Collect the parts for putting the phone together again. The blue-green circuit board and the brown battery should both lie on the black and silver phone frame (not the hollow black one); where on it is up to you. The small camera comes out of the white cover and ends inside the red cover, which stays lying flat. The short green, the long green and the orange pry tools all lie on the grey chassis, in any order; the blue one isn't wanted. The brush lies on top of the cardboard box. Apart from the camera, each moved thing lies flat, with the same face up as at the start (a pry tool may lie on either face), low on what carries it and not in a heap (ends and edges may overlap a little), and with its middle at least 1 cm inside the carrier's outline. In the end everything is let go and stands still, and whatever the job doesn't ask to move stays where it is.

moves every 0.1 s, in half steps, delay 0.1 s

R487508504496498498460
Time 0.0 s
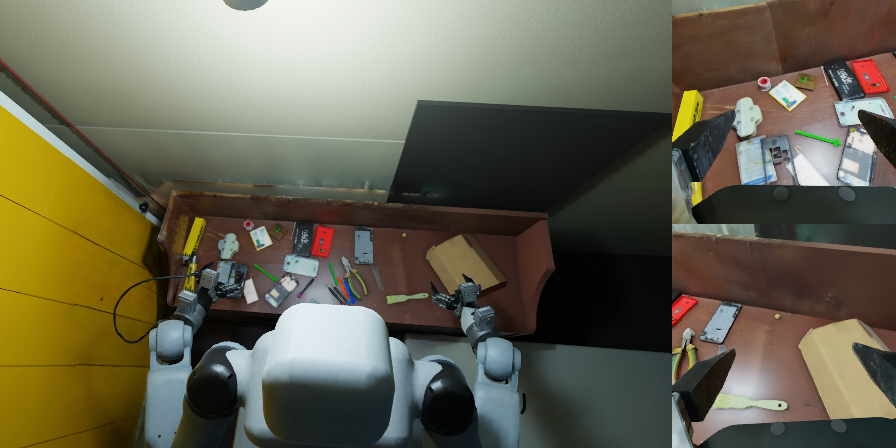C569 R592782315483557580598499522102e585735167 L424783323524558578595502469102e419736176

R473518509490498498460
R452526516486496497460
R439532520482492495460e573504539
R433530520483492497460e613478552
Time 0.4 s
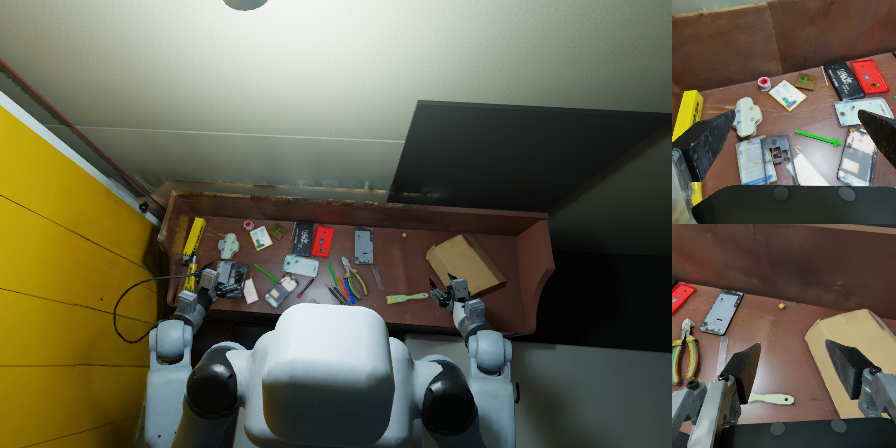C569 R586788317484565574597499522054e592736171 L424783323524558578595502469102e419736176

R433532517482492495473
R432540512479490495488
R432540512478488494500e656436647
R455528507486492494500e598458611
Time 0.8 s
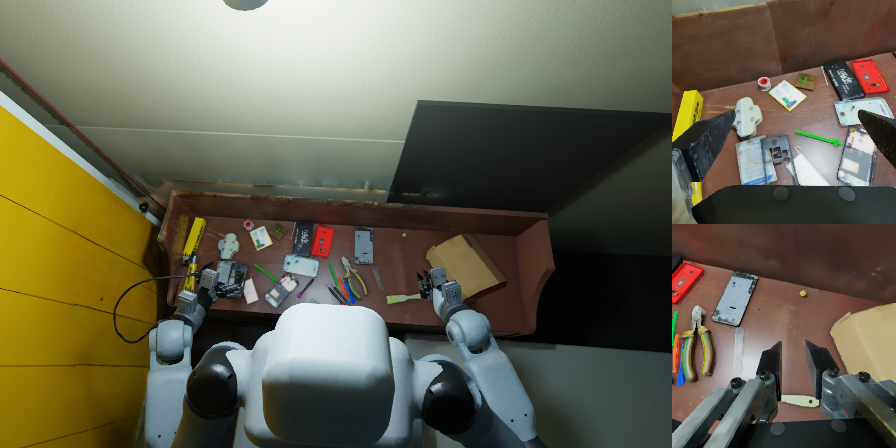C569 R574795321482575564596500526021e619728189 L424783323524558578595502469102e419736176

R457526510487492493500
R446536513482494495500
R440534521483492494500e551498664
R460524516489494494500e530496615
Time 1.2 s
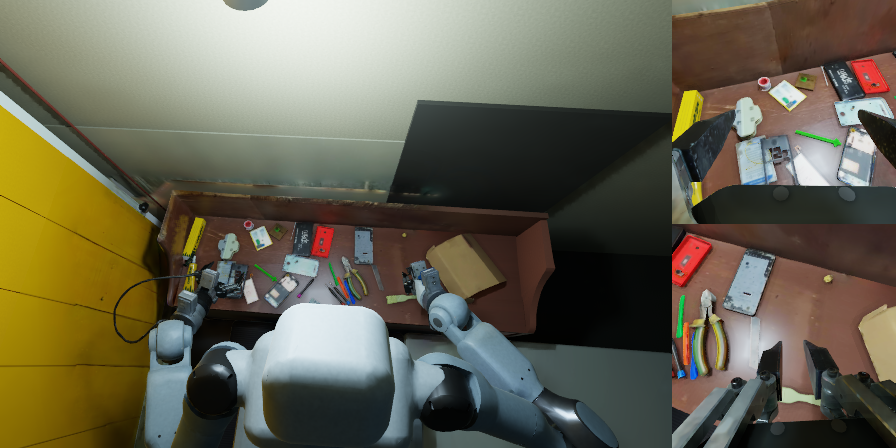C569 R563801323483583554595500530020e635725215 L424783323524558578595502469102e419736176

R461524517487494493500
R449532519483494494500
R439532525483492494500
R461520520489494494500e492504604
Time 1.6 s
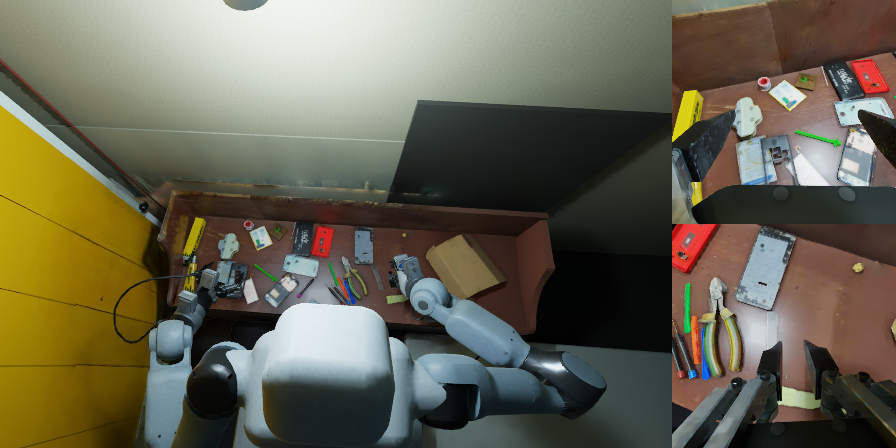C569 R553808325484589542594501533020e637727239 L424783323524558578595502469102e419736176

R461516520494496494500
R449524516492498494500
R430528511489496497500e458536595
R460516513494498497500e474510569
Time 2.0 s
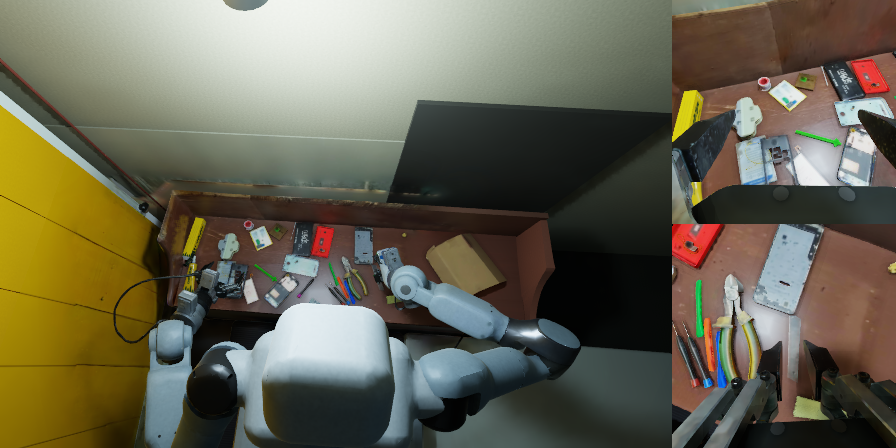C569 R542813328486593535594501535020e632733258 L424783323524558578595502469102e419736176

R460510510497498497500
R446514507
R426516507497500500500
R453512503e467506556
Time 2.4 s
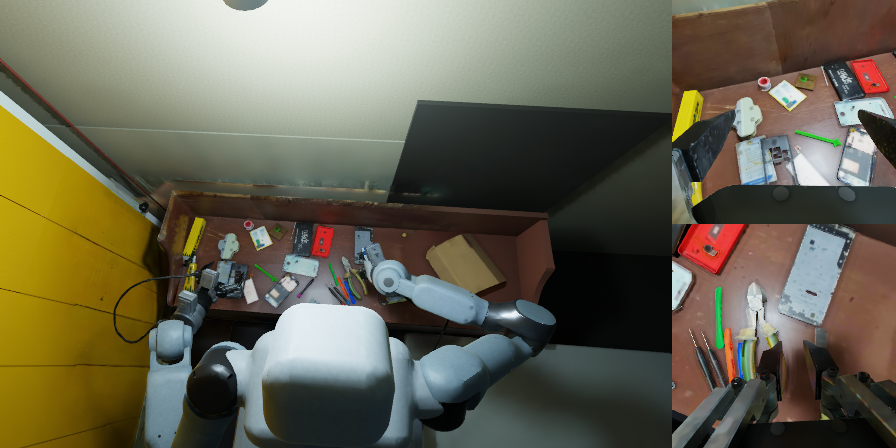C569 R531815330487594533593500536020e625738271 L424783323524558578595502469102e419736176

R455510505e467496561
R446514507499500496500
R429516504
R453512503e462500550
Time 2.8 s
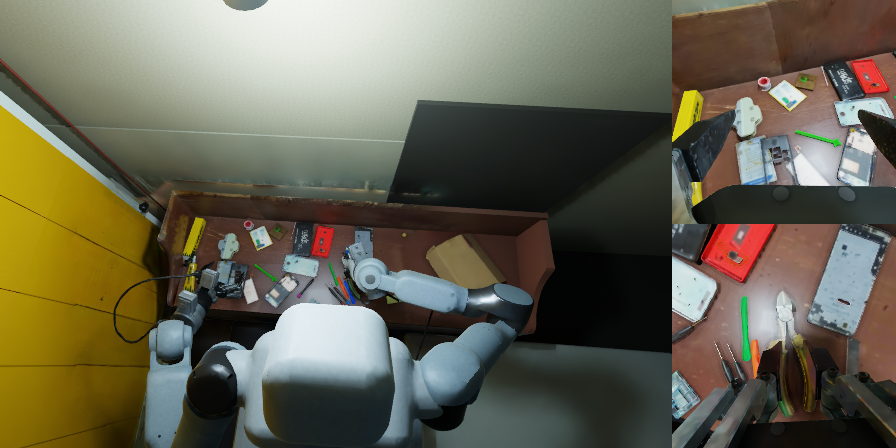C569 R519818331488594531593500535020e616742282 L424783323524558578595502469102e419736176

R460514505497502500500e465490553
R456518509
R450518506
R467516503497500497500e464490543
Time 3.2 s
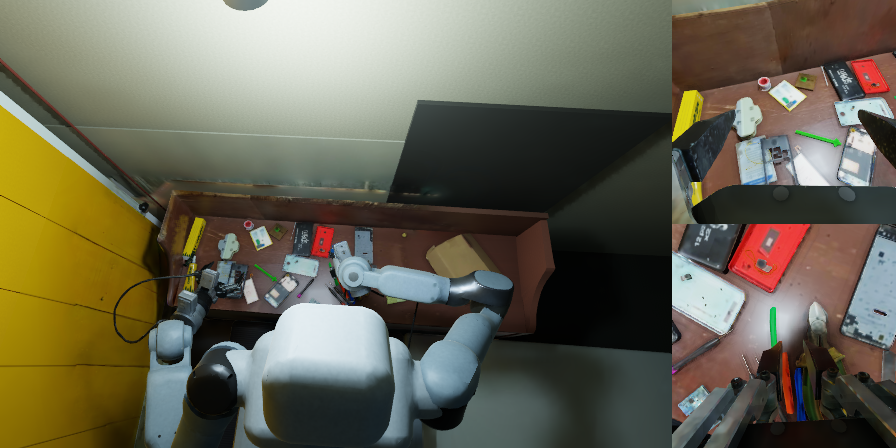C569 R509820332488595530594501535020e607743291 L424783323524558578595502469102e419736176

R479520501e476476542
R488518508
R493520504
R493518501
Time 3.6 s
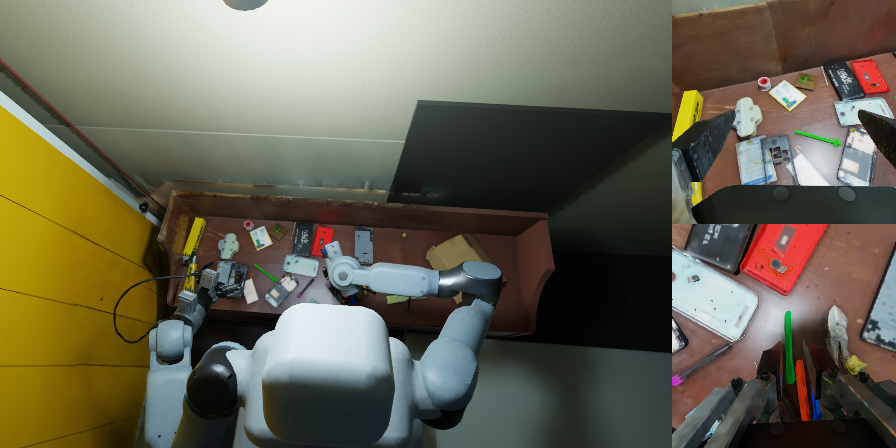C569 R504824332489595529594500535020e602741297 L424783323524558578595502469102e419736176

R493516498e489480524
R494512497e491474528
R500510506
R500512503
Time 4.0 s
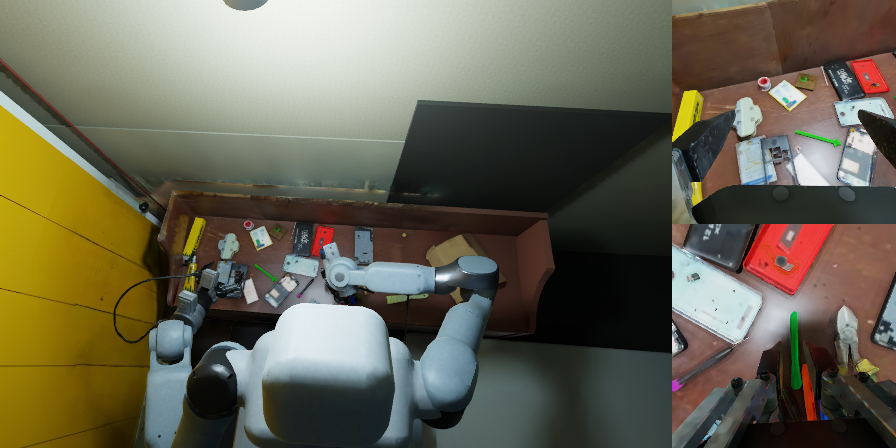C569 R503826332489595529594501535020e600739300 L424783323524558578595502469102e419736176

R500514500
R499510499e494488511
R500506497e495488513
hold
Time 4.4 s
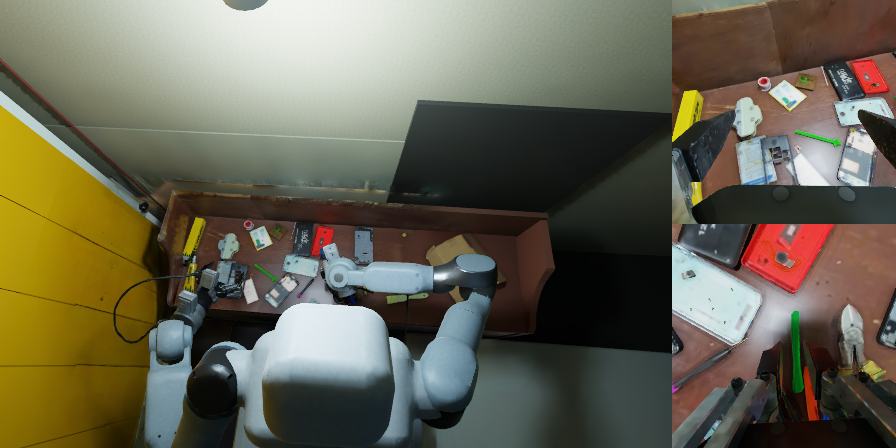C569 R503828332489595529594500535020e599738301 L424783323524558578595502469102e419736176

hold
hold
R503506500
R503510500500502500500
R504510499
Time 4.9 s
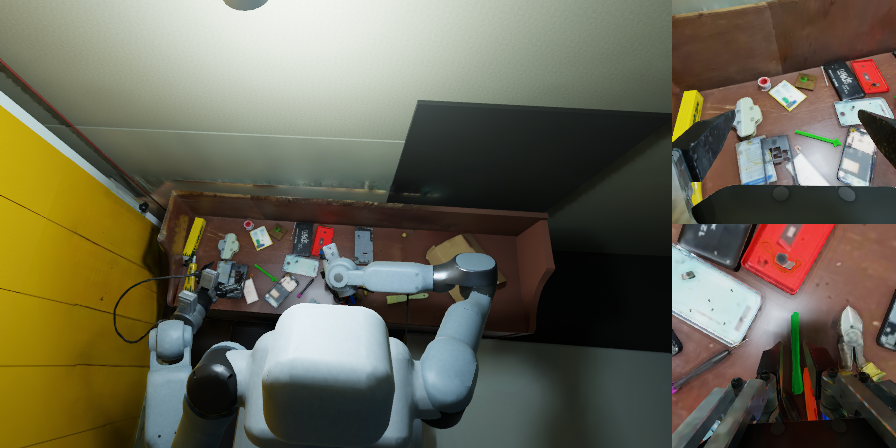C569 R503829332489595529594500535020e599738301 L424783323524558578595502469102e419736176

R504510496
R503512497500502500500
R504512499
R503512497e497494506
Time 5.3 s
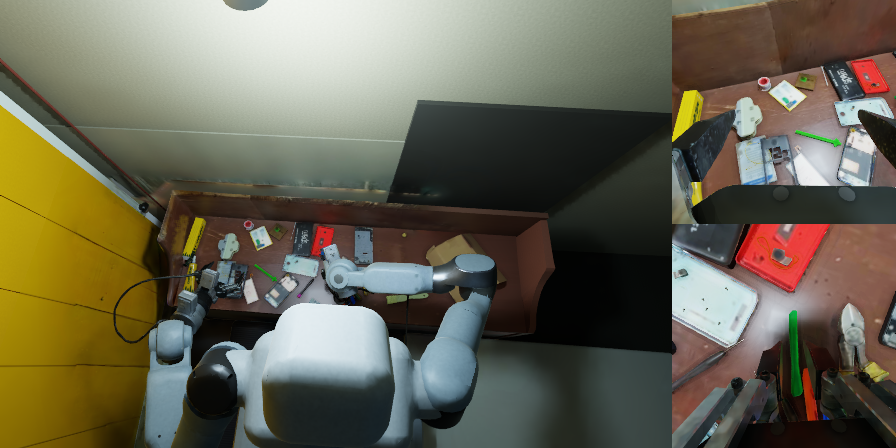C569 R503831332489595529594500534020e599739301 L424783323524558578595502469102e419736176

R501512499e496494507
R501512501
R500514500
R500510500
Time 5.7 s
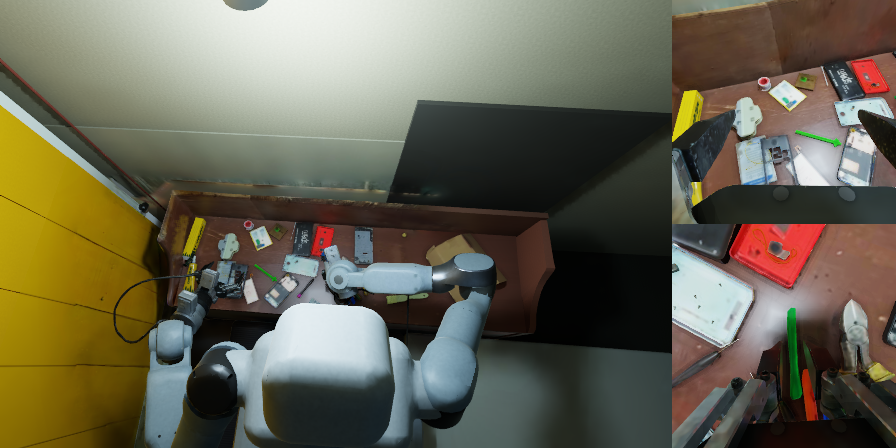C569 R504833332489595529594500533020e599738301 L424783323524558578595502469102e419736176

R500508497
R499508499
R500508497
R500508497
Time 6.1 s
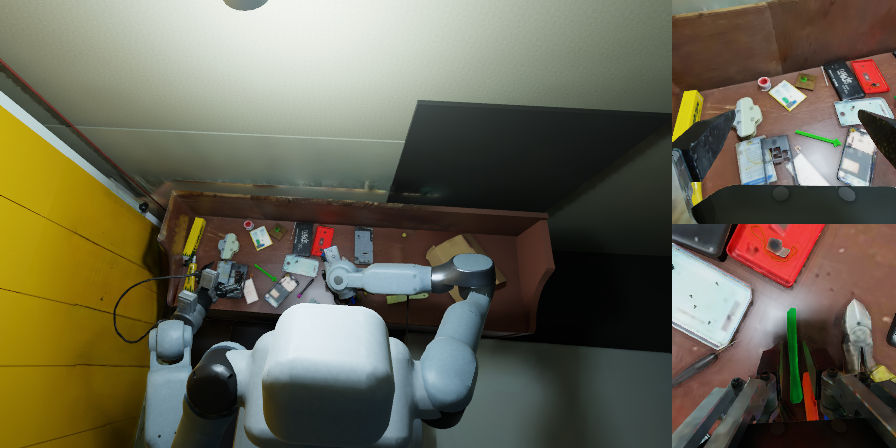C569 R504835332489595529594500533020e598739301 L424783323524558578595502469102e419736176

R499508499
R500508500
R501508499
R500500500
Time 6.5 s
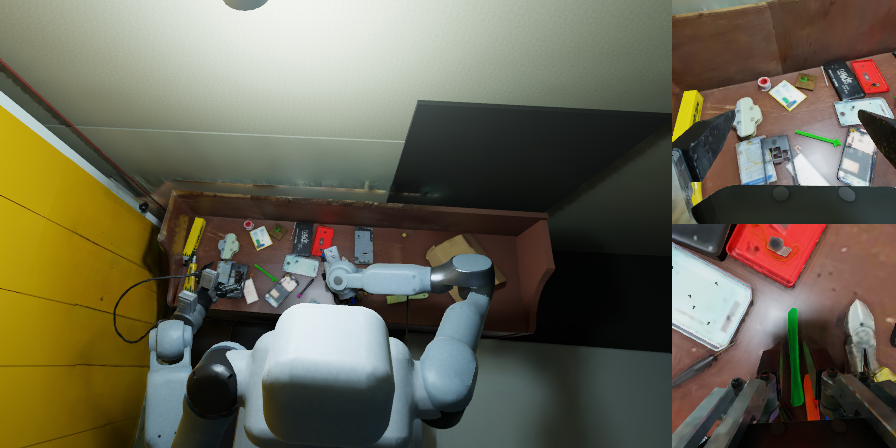C569 R503835332489595530594500533020e598739301 L424783323524558578595502469102e419736176

hold
hold
hold
R500502500500500500480
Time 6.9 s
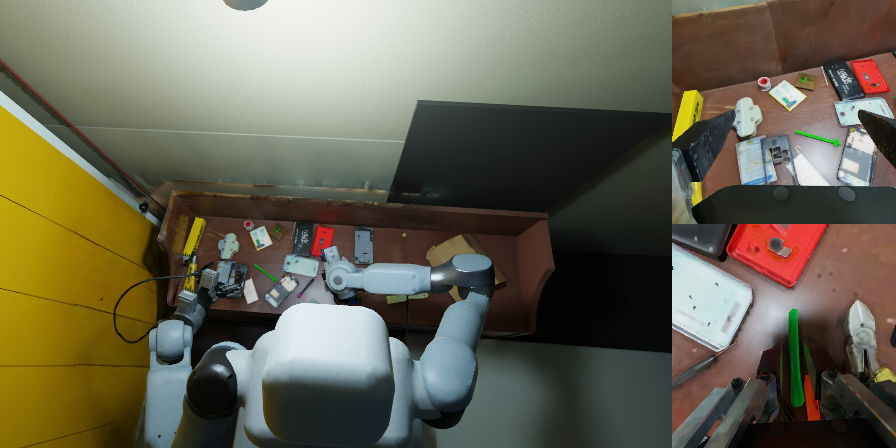C569 R503835332489595530594500533020e598739301 L424783323524558578595502469102e419736176

R500502500500500500480
R500500500500500500490
R499500499500500500494
R499500499500500500494
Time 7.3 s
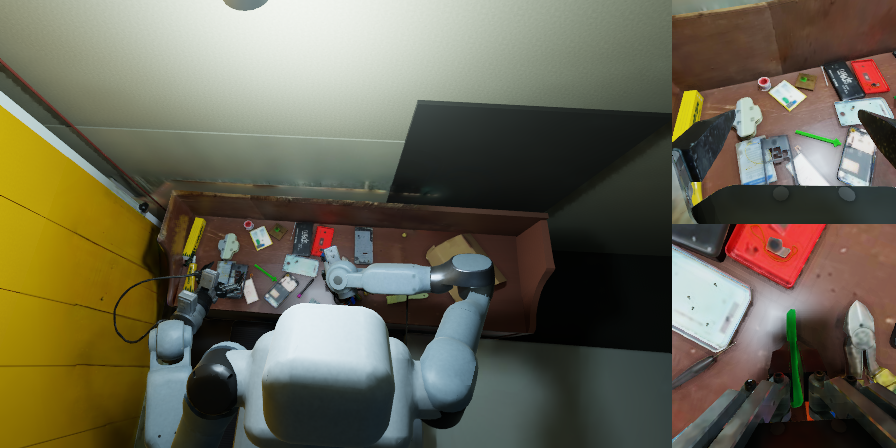C569 R503835332489595530594500533007e598739301 L424783323524558578595502469102e419736176

R500500500500500500494
R500488500
R500478500
R499460501
R500450506
R497466506
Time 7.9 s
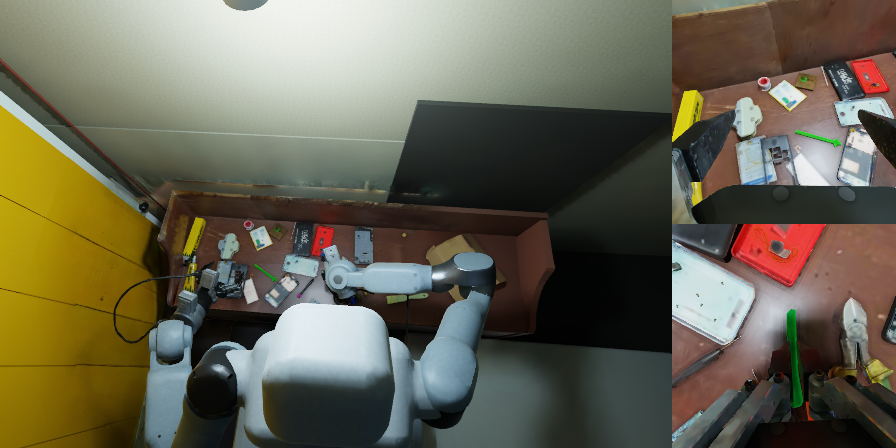C569 R504831331490595529594500533007e599738302 L424783323524558578595502469102e419736176

R497486506
R501496501
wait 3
R512494510
R522490518
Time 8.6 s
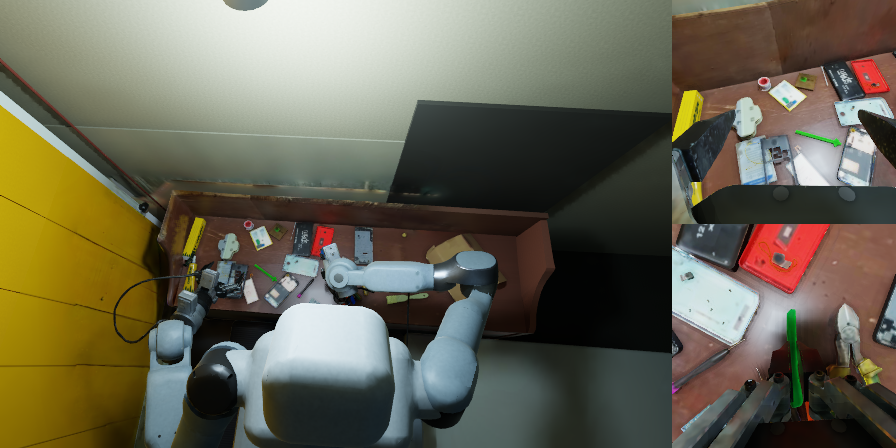C569 R504828332489595529594500533007e600736302 L424783323524558578595502469102e419736176

R540488534501508501494
R550488541501514501494
R547490538500514500494
R546492539500516500494
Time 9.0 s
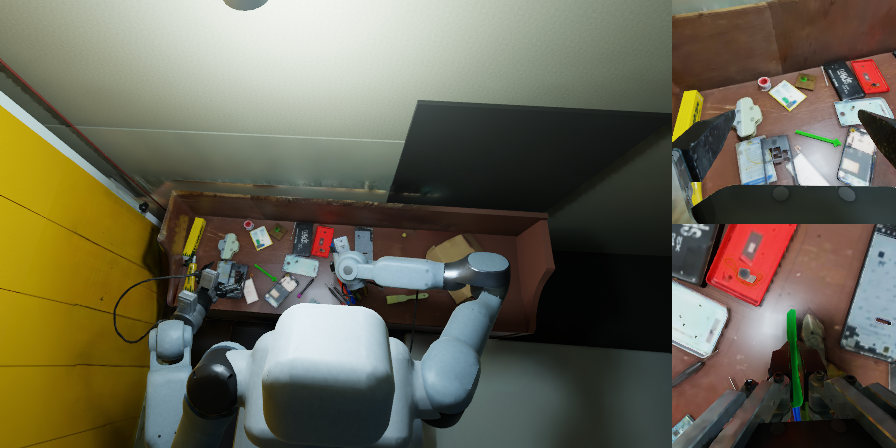C569 R512826338491595530596500528007e605733300 L424783323524558578595502469102e419736176

R554496545503520500494
R560498548503524500494
R558500547500524500494
R557498548500524500494
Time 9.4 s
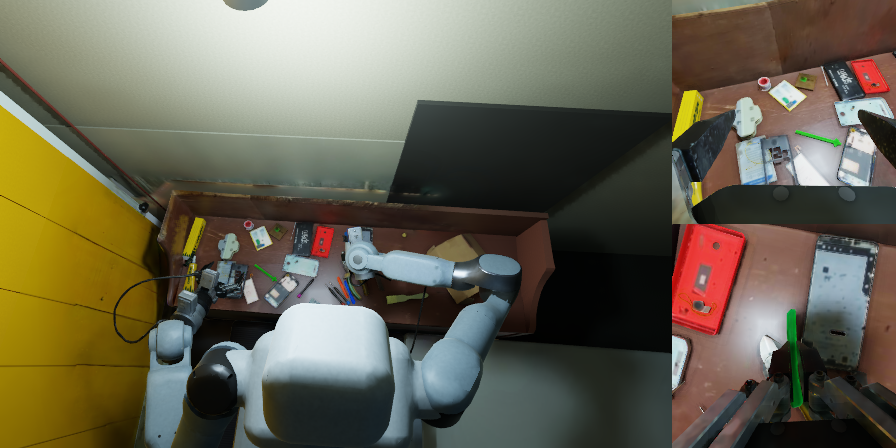C569 R523825346496595531599500513007e610731298 L424783323524558578595502469102e419736176

R557498548500522500494
R555508544500520500494
R554516545503520500494
R536526529503514500494e503516486
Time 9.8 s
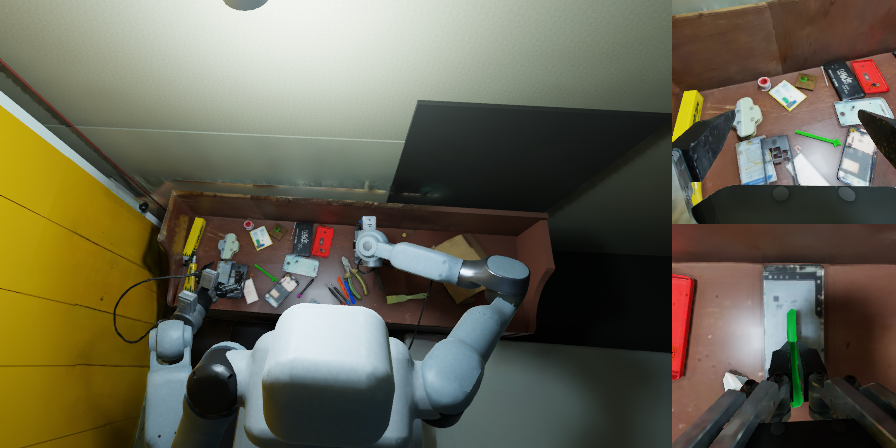C569 R534826355500595531600500498007e613730295 L424783323524558578595502469102e419736176

R518536513e497524489
R507534502
R504526502
R501516501
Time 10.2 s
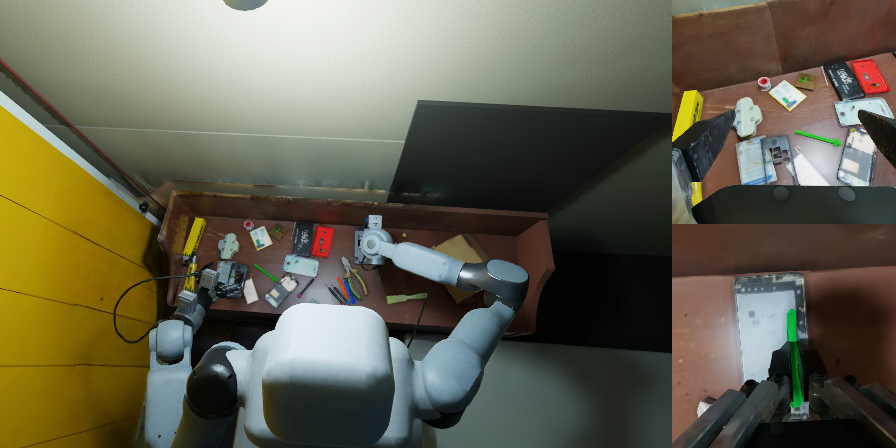C569 R538832358502595532600500494007e613732294 L424783323524558578595502469102e419736176

R499512499
R497506500500500500514
R497504500500500500511
R500502500500500500508
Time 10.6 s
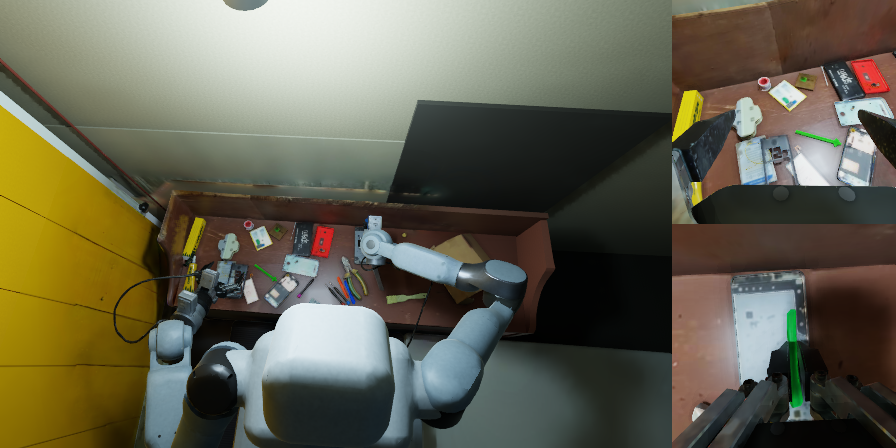C569 R538834358502595532600500494016e613733294 L424783323524558578595502469102e419736176

hold
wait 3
R500490500
R500480500
R500464500
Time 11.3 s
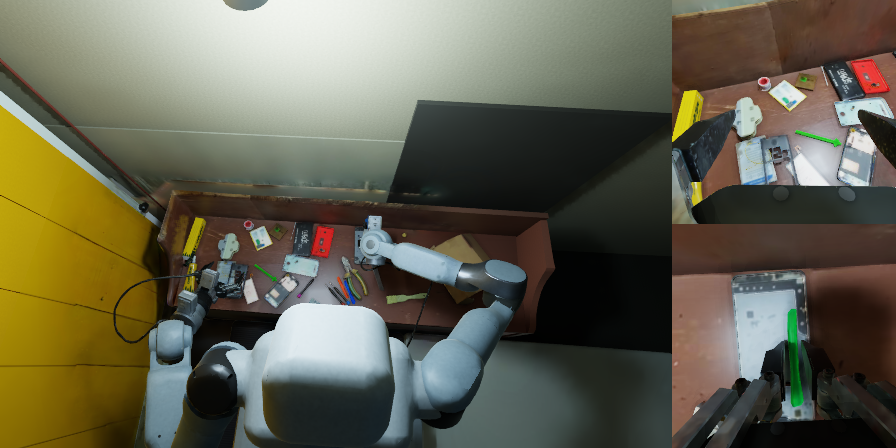C569 R539833357502595532600500494016e613732294 L424783323524558578595502469102e419736176

R498454504
R497468506
R496486504
R499496501
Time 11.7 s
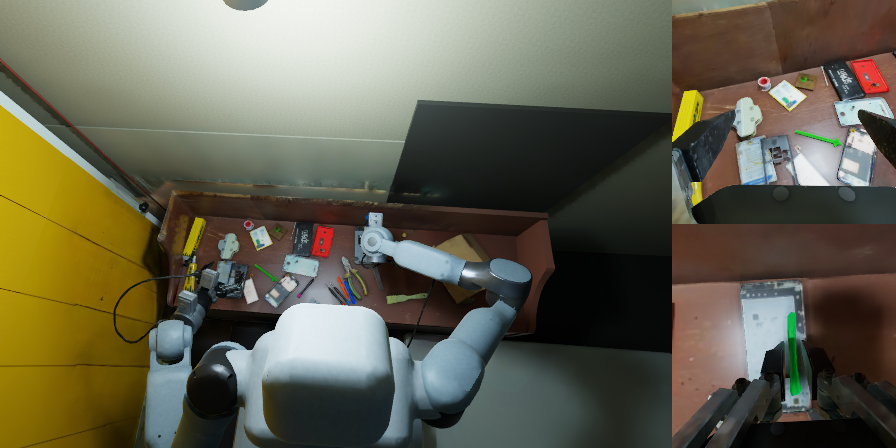C569 R538827358502595532600500494016e614731294 L424783323524558578595502469102e419736176

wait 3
R490494487
R481492477499498501500
R464492459496490501500
R456492448497486500500
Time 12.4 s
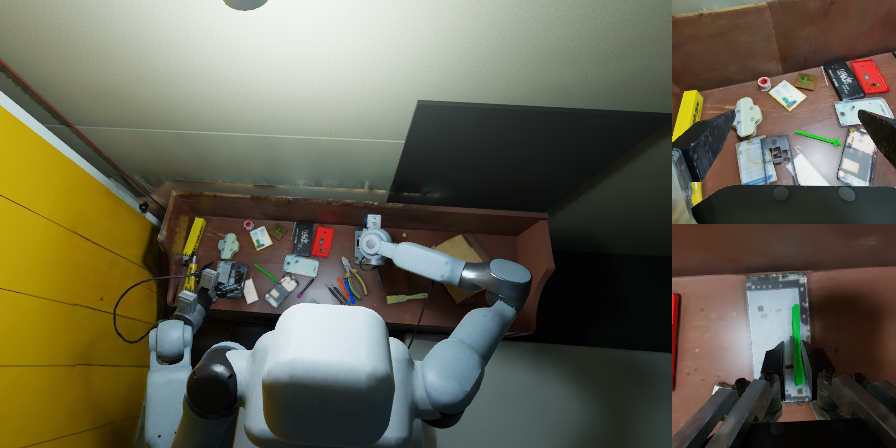C569 R536826355502595531600500495016e614731294 L424783323524558578595502469102e419736176

R455494447497486500500
R456498445494484500500
R455500444494480500500
R452500441494478500500
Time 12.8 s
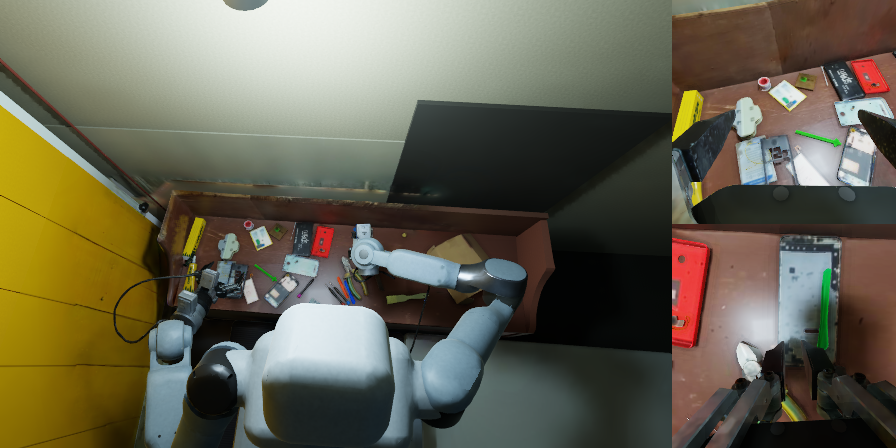C569 R528825344499596529600500506016e612732295 L424783323524558578595502469102e419736176

R470500460497486500500
R470500462497486500500
R464502454496482498500
R459502448494480500500
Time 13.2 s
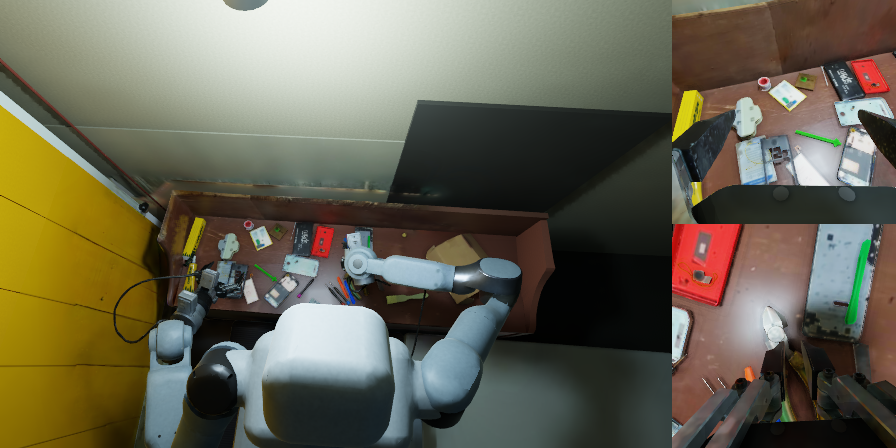C569 R520825335496597526598500518016e610733296 L424783323524558578595502469102e419736176

R470502460494484500500e485492519
R478506471497490500500e485488519
R481506480500492500500
R484506480499492499500
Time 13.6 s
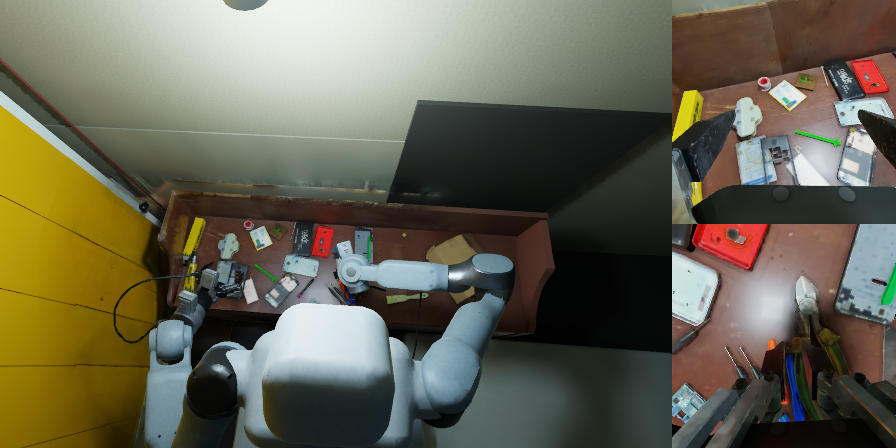C569 R514826328494597522596500527016e607732299 L424783323524558578595502469102e419736176

R486506483499494499500
R489506486499496499500
R490506487500496500500e493490513
R493504490e494484514
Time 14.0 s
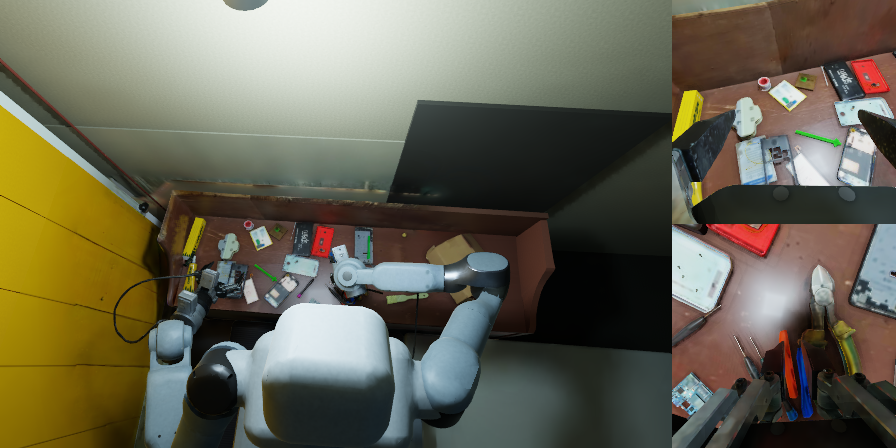C569 R511827324493598521595500531016e605733301 L424783323524558578595502469102e419736176

R497504494500496500500
R494508494
R494510494
R497508497
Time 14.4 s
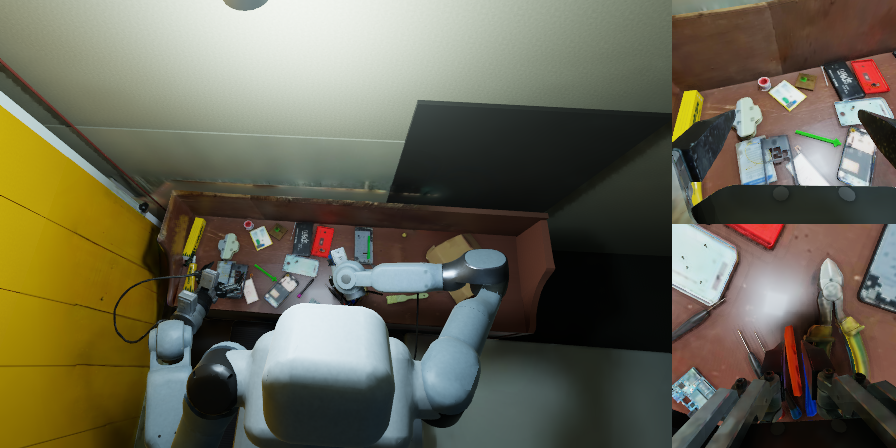C569 R511828323493597521595500533016e604731302 L424783323524558578595502469102e419736176

R499504499
hold
hold
R499512499500492500500
R499524496500484500500
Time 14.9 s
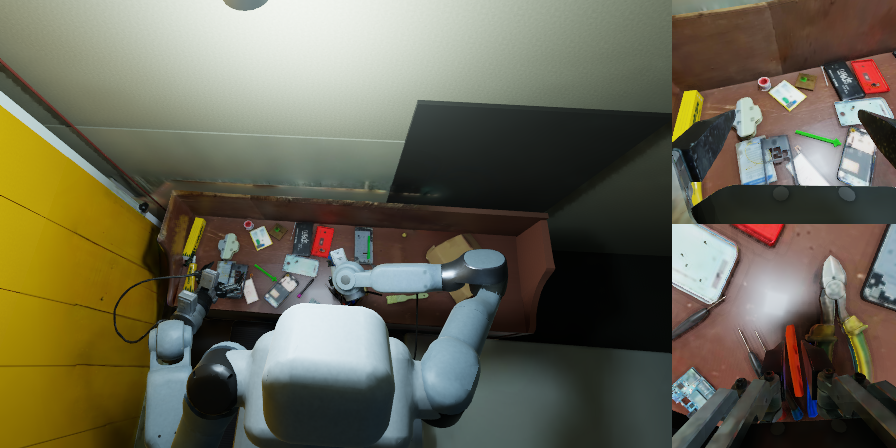C569 R510829323492597521594500534016e603732302 L424783323524558578595502469102e419736176

R502530496499488499500
R503532497499494499500
R501524499
R503518497
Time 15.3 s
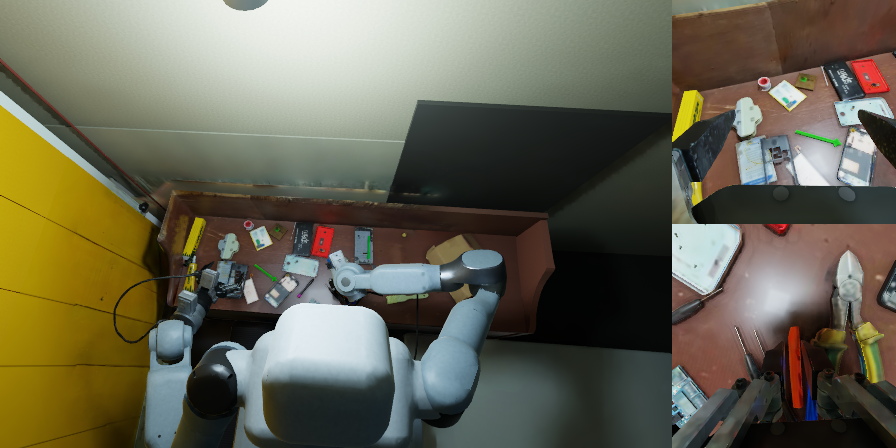C569 R510834322491598520591500540016e603733302 L424783323524558578595502469102e419736176

R500508500500500500484
R500504500500500500484
R500502497500500500492
R500502497500500500494
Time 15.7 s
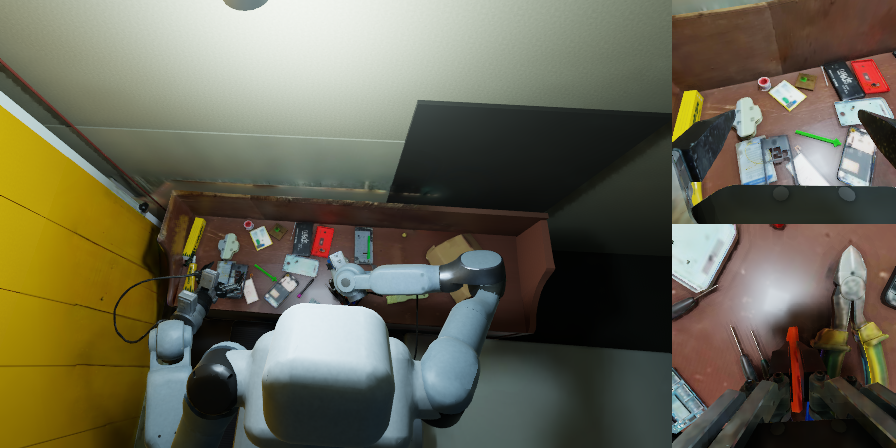C569 R510836323491598520591500541007e603733302 L424783323524558578595502469102e419736176

R500502497500500500494
R501502499500500500494
R500490497
R500480497
R499462501e505476511
R500450506e507468513
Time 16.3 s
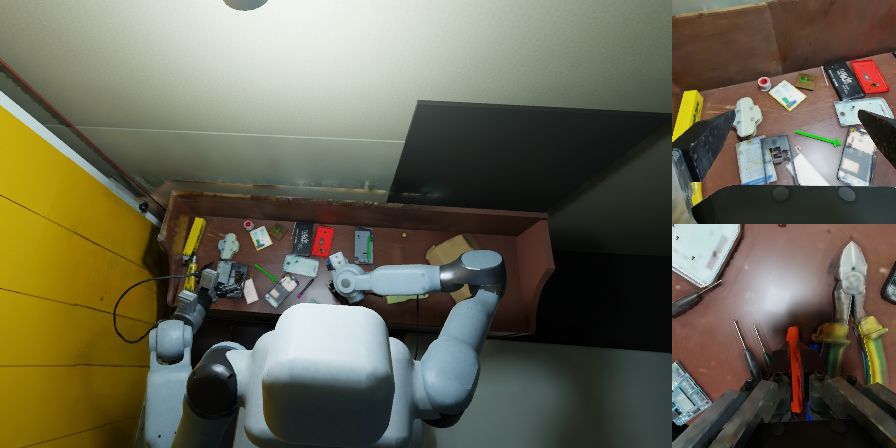C569 R510833321491598519591500540007e603732302 L424783323524558578595502469102e419736176

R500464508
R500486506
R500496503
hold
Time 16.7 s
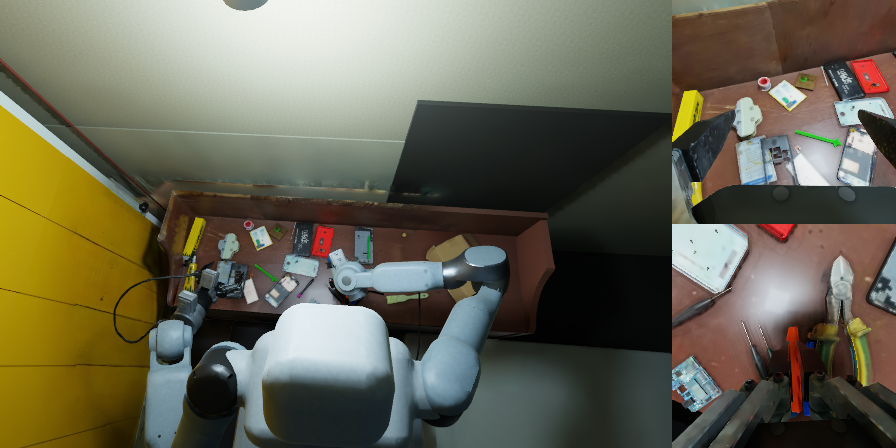C569 R510828322491598520591500541007e604729304 L424783323524558578595502469102e419736176

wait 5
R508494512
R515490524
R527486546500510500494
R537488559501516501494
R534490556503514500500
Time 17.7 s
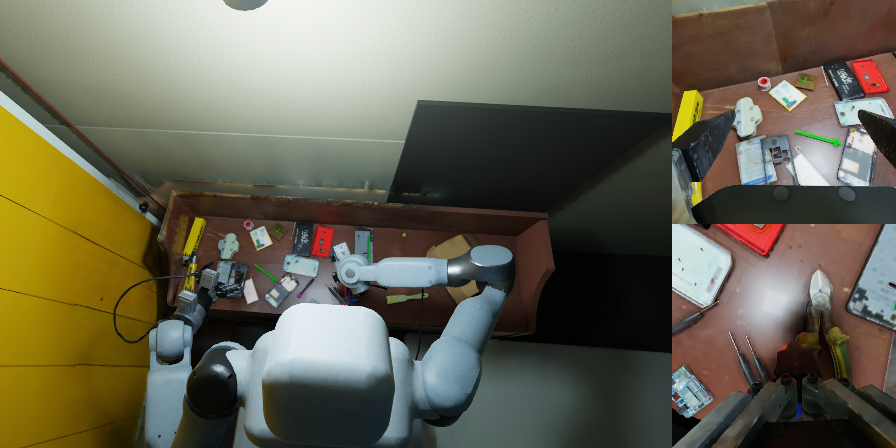C569 R515826330492597521594500535000e607726303 L424783323524558578595502469102e419736176

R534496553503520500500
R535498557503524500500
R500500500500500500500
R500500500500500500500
